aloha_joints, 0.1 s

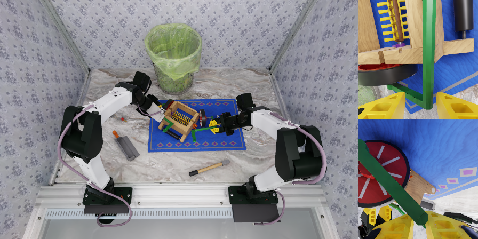R joints 6 90 48 -31 -46 85, 284 -154 93, 13 73 -67, -92 -17 -36, 10. L joints -20 106 78 -43 18 110, 374 113 101, 19 -40 -90, -69 60 -41, 28. Camera -112 -2 853, 50 0 -87, 0 -100 -1
[-0.357, 1.848, 1.367, -0.744, 0.319, 1.914, 0.31, 0.106, 1.567, 0.843, -0.547, -0.798, 1.477, 0.11]

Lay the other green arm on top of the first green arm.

[-0.369, 1.861, 1.340, -0.721, 0.313, 1.894, 0.31, 0.106, 1.567, 0.843, -0.547, -0.798, 1.477, 0.00]
